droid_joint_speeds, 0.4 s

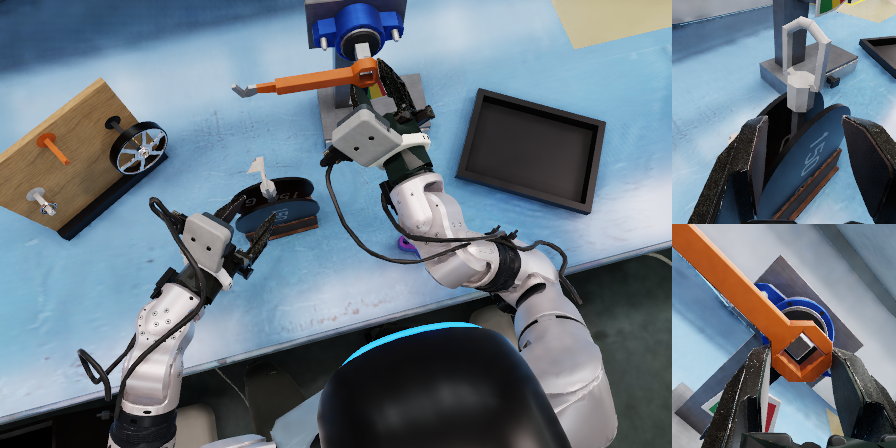R joints -44 -26 34 -43 -10 76 -11, 374 -67 253, 99 13 3, 7 -72 69, 33. L joints -3 40 2 -37 -38 35 -22, 283 101 145, 71 -65 -26, -67 -74 1, 42. Camera 80 40 720, 27 -6 -96, -23 -97 0

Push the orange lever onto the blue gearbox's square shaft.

[-0.06, -0.01, -0.05, 0.04, 0.05, 0.02, 0.09, 1.00, 0.00, 0.00, 0.00, 0.00, 0.00, 0.00, 0.00, 0.49]
